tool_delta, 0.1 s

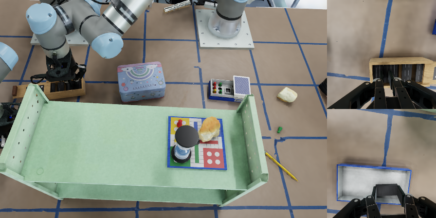R -454 788 318, 0 100 0, 15 0 -99, 47. L -308 764 534, 0 100 0, -98 0 -19, 15. Camera 807, 4 87 49, 100 -5 0

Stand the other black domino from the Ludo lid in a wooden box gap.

R500500486500500500460 L500500490500500500499
